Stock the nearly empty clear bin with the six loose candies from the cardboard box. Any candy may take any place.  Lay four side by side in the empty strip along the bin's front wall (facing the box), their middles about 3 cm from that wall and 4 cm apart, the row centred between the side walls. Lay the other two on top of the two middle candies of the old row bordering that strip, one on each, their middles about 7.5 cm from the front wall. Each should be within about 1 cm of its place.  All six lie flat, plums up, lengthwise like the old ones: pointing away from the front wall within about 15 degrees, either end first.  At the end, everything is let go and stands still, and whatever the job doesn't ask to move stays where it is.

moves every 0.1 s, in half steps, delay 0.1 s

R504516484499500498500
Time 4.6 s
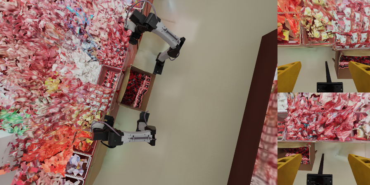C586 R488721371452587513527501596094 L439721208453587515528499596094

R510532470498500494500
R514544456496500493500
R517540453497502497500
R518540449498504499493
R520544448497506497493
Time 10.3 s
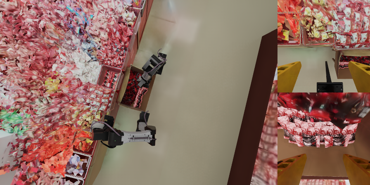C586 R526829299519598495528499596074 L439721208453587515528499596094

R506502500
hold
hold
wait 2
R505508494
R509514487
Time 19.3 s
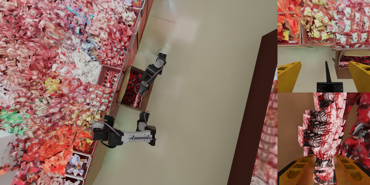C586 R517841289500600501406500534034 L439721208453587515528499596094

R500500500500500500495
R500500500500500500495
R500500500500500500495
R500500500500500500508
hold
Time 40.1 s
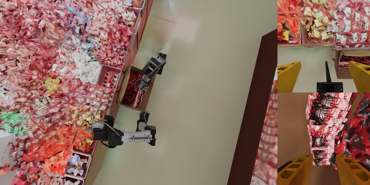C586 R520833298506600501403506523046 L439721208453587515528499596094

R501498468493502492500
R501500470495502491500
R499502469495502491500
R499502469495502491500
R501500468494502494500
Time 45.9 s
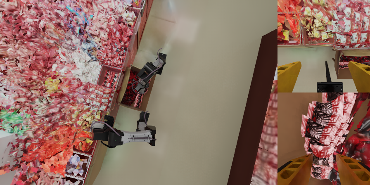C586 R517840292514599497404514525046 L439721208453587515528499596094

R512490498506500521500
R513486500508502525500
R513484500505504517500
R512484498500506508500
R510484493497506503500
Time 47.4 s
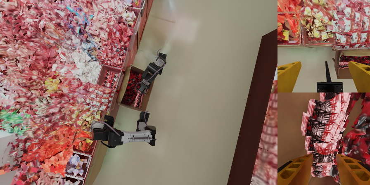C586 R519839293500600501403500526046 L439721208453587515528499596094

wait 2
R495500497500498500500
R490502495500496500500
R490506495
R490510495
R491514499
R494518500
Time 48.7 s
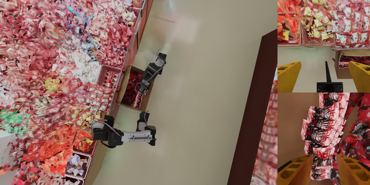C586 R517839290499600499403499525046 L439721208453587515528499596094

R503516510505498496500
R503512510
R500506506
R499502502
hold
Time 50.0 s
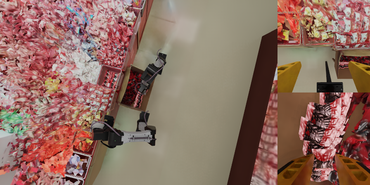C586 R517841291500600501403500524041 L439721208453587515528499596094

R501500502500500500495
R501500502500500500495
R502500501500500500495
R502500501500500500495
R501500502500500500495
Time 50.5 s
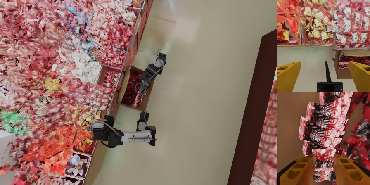C586 R517841291500600501403500524034 L439721208453587515528499596094

R502500501502500499495
R502500501500500500495
R500500500500500500495
R502500501502500499508
hold
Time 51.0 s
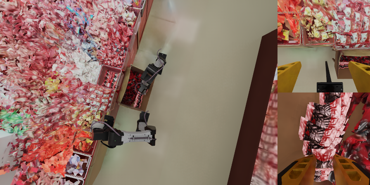C586 R517841291500600501403500524031 L439721208453587515528499596094

hold
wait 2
R498476501498506501500
R496452499496510501500
R492422494492518502500
R480402481485524507500
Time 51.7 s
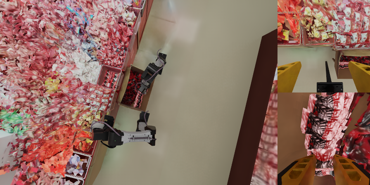C586 R519839294502600504403501524031 L439721208453587515528499596094

R474392477481534508500
R473388481481540508500
R471390482481548508500
R466390477480552508500
R460394473478556509500
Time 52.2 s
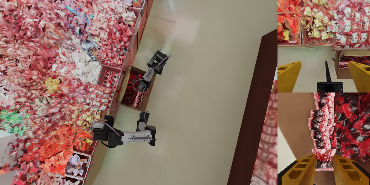C586 R517817293501600498410501544031 L439721208453587515528499596094

R453392464474558512500
R450392465475558514500
R449390470475558514500
R442388474475558514500
R439386477476560516500
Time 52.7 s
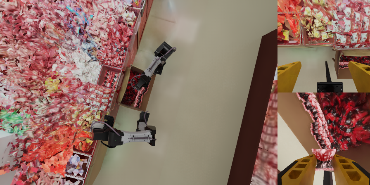C586 R511798291495599490430503571031 L439721208453587515528499596094

R431386481478558517500
R427384487479558519500
R419382494480558523500
R413380502482558524500
R406378508485558526500
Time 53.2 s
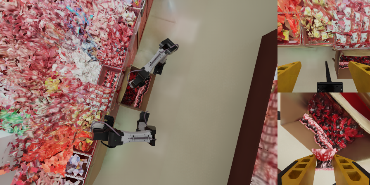C586 R501781288486598485454507589031 L439721208453587515528499596094

R403376511485558527500
R396380515488558529500
R389390520489558526500
R391416521494552521500
R398438523497546518500
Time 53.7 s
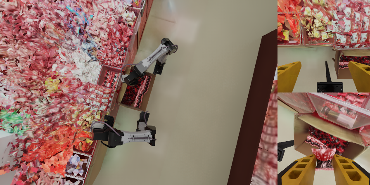C586 R481757290467593485489512599031 L439721208453587515528499596094

R408450522498540515500
R408458522498536515500
R412464521498530515500
R423472522500526513500
R441476518501520510500
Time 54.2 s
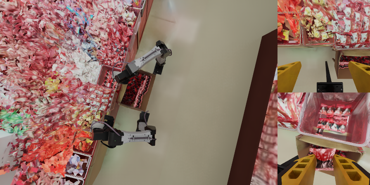C586 R464751292459591492509513599031 L439721208453587515528499596094

R448478516501518510500
R454478514501516510500
R457480515500514508500
R461482516500514508500
R464482513500512508500
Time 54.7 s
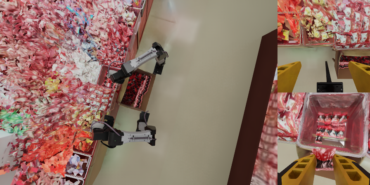C586 R456751294458590495516513598031 L439721208453587515528499596094

R468480512500512508500
R468480512500512508500
R469482514501512510500
R471482513500510508500
R476482511500508508500
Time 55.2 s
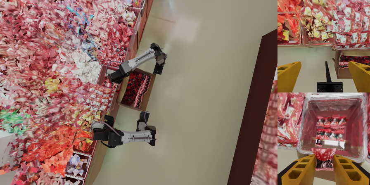C586 R453751294457590496519513597031 L439721208453587515528499596094

R480482510500508508500
R484482509500506508500
R484482509502506508500
R484482509502506508500
R484482509500506508500
R488488510500506506500
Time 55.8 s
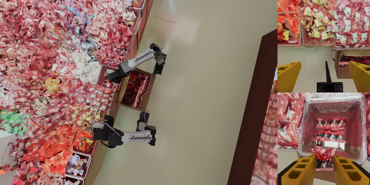C586 R451750295456590497520513597031 L439721208453587515528499596094

R492492507501504504500
R494492502
R496494499
hold
hold
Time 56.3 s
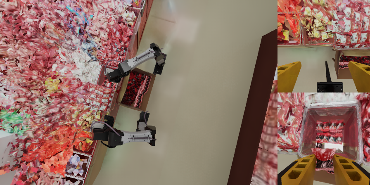C586 R450748296454589499522513597031 L439721208453587515528499596094

hold
R480522502495500489500
R458542507489500478500
R464546507490498476500
R474562498486494469500
R481562487482490464500
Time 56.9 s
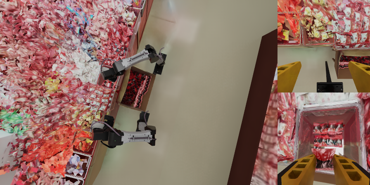C586 R443754299462592498528513595031 L439721208453587515528499596094

R485546484483490472500
R497560482484492469500
R509564476482492464500
R515570473484492461500
R521578473486494460500
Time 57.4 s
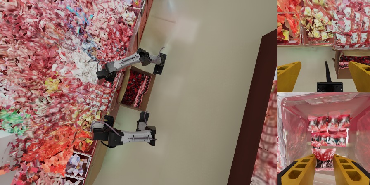C586 R440766298483598493530512594031 L439721208453587515528499596094

R525568471487494464500
R527556471488494468500
R523548474488494474500
R524544476489496478500
R525542478492496480500
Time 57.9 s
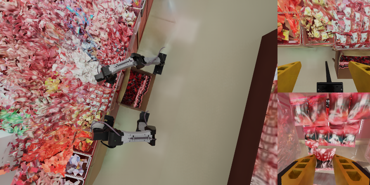C586 R443780295504599489532509594031 L439721208453587515528499596094

R525538480492496480500
R521528481493496483500
R519522481494496487500
R517518482493496490500
R517518482495496489500
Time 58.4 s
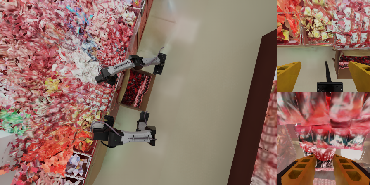C586 R445786294512599488533508594031 L439721208453587515528499596094

R520518483494496487500
R518522484494496487500
R518520484494496487500
R518520484495496489500
R518516484495496489500
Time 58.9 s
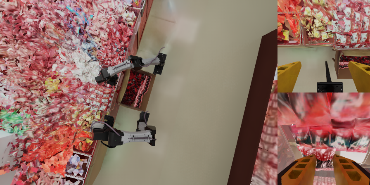C586 R446789293515598488533507594031 L439721208453587515528499596094

R517510486495496491500
R515508487493496492500
R515506487494496494500
R515504487494496494500
R515504489496496493500
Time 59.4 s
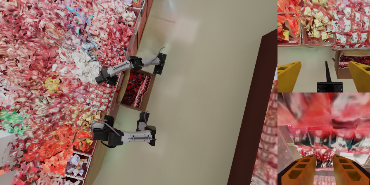C586 R446790293516598487534507594031 L439721208453587515528499596094

R514504490496496495500
R510506493496496495500
R508506493
R507506496
R506504498
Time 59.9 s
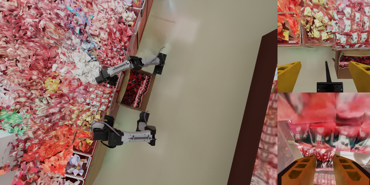C586 R447790292519597485533508594031 L439721208453587515528499596094

hold
hold
hold
R501500502502500499514
R501500502502500499509
hold
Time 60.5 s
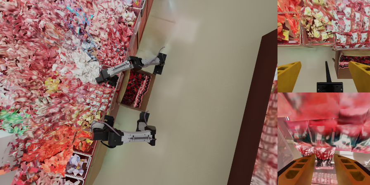C586 R448791292520597485532508594039 L439721208453587515528499596094

hold
hold
hold
R496498499
R496496499
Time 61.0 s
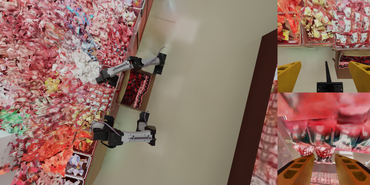C586 R448791292520597485532507594041 L439721208453587515528499596094

R496496499
R496496501
R498496501
R498496501
R498496501
R498496501
R498496501
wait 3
R495484504500502506500 L513516509499500496500
R490470507499502511500 L527532519500502494500
R486456510500502515500 L539546526500500492491
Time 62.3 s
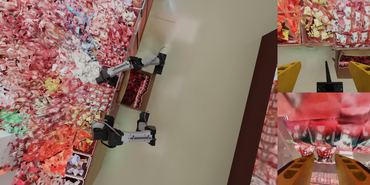C586 R448791292520597485532508594040 L439722208454587515529499596094

R484440515500502519500 L544548528498500492491
R480422517499502525500 L546550528498498492490
R481412519501502529500 L546554528497496490494
R480406523502502533500 L548558527497496490491
R479406527503502537500 L549562529497494490494
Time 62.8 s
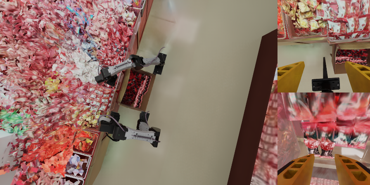C586 R445782292508599485530512595040 L449734216462591517533496594078

R487430525504502526500 L532542517498494492500
R493426525507502529500 L532542517498492492493
R494422527508502533500 L538550522498494492493
R499428525508502531500 L537546518498494492500
R507416523508502533500 L537546518498492492493
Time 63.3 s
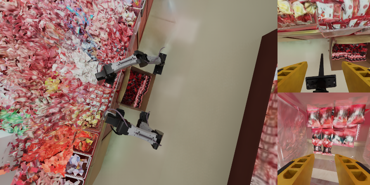C586 R441770295488598487528516595040 L458744222468593517534495594068

R515412521513502534500 L538552522496494493493
R517424516514502531500 L539552519496494493500
R531422520516502531500 L539554519496492493493
R544424533518504530500 L540558521496492493493
R547426538518506530500 L539560519495492491500
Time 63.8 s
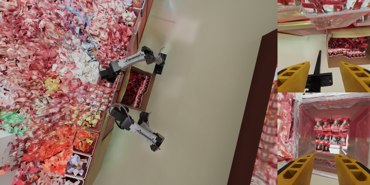C586 R443756297469595493524515596040 L466754228474595515535494593056

R551430549517506528500 L539564517495492491495
R554442561515508522500 L539564517496492493495
R557450568516508518500 L543568518495492491500
R553460576513506515500 L543570516493490492500
R550468581512504511500 L543572516493490492500
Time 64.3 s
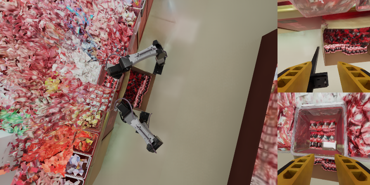C586 R453746304457590501524511596040 L474766233481597514536494593050

R549474585511502507500 L542576514491490490500
R545478591510502505500 L541580512491490490500
R544482589509502503500 L539582511489490491500
R548486588509500501500 L540582509489492491500
R537494560506498500500 L527558500490492495500
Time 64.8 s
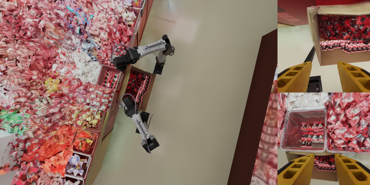C586 R462740321452587507527507596040 L484782239487599511535494593050

R539494557504496499500 L529558497490492495500
R544496560503496497500 L531564505492494494500
R550494573 L539580505487494491500
R551490572504496499500 L542584502486494490500
R551492570504494499500 L542584502488494489500
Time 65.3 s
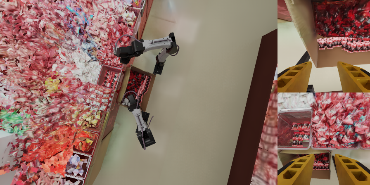C586 R469737334452587510528505596040 L490795243491599507535496594050

R552496568504492499500 L544582499488494489500
R552498566503492497500 L541584498488496489500
R552496566503492497500 L539586496488496489500
R548498561503492497500 L535580491489496491500
R548498561503490497500 L531580486489496491500
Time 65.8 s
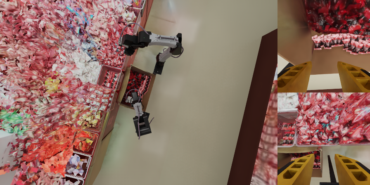C586 R477734350452587514530502595040 L496812247496600503534498594050

R550498562501490498500 L527580485491496492500
R546500553502490499500 L522572483490496495500
R530502524500488500500 L518572478490496495500
R519506500499488498500 L514570479493498496500
R512510492498490499500 L512558478493498496500
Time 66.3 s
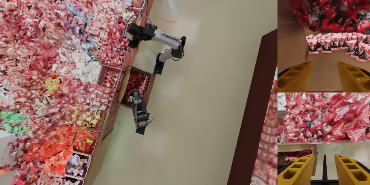C586 R484732362452586515530499596040 L499827248498600502533499594050

R509510495498494499500 L511550474491498497500
R509510495 L511542480493498498500
R510508497 L509540481493498498500
R508506498 L508532485
R506502498 L507526489
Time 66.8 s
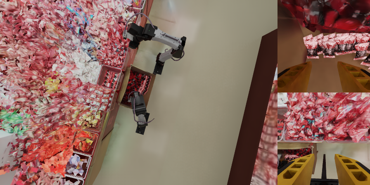C586 R485733362453587513527500596040 L499837246499600500533501595050

R504502499 L506524494
L505522496
L506522498
L504520501
L504520501
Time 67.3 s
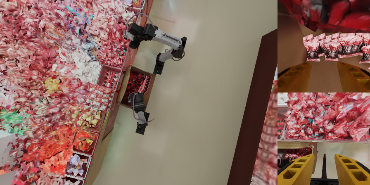C586 R485733362452587513526500597040 L500841245499600498532502595050

L504514501
L504508499
L504506501
L505504503
L504504501
L504504501
L502504501
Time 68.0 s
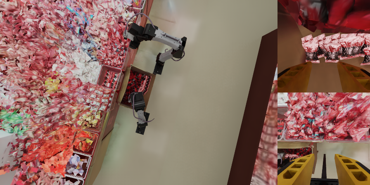C586 R485733362452587513526500597040 L500842245499600498532502595050

hold
hold
hold
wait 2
L501506504
L502512506
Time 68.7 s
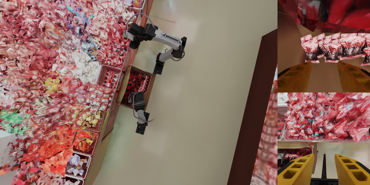C586 R485733362452587513526500597040 L500843245500600498532502595050

L504516507
L504518507
L505516509
L502516508
L502510506
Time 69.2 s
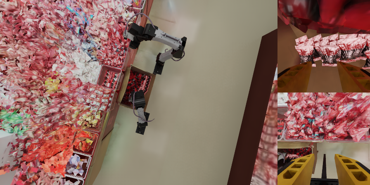C586 R485733362452587513526500597040 L501846247500600498533502595050

L501512504
L502512506
L502510506
L501506502
hold
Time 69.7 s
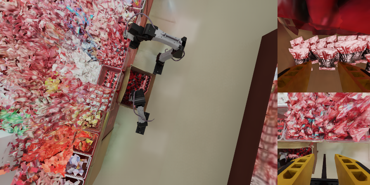C586 R485733362452587513526500597040 L501849249500600498532502595050

hold
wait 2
L500506500
L500512500500502500500
L499516498
L501514498
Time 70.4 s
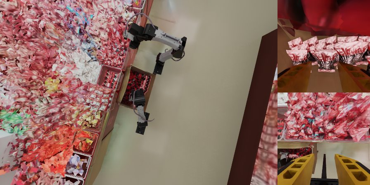C586 R485733362452587513526500597040 L501850249500600498532502595050

L501512498
L500508500
L500504500
hold
hold
